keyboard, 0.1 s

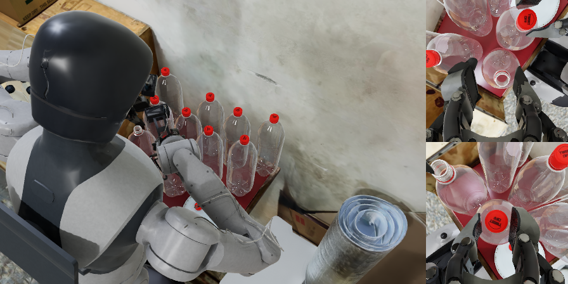R -146 1028 718, -25 67 70, 94 0 33, 36. L -220 980 769, 50 87 -1, -4 1 -100, 43. Camera 1356, 0 82 57, 100 0 0

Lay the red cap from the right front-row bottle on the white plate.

R> r1 q2 x36
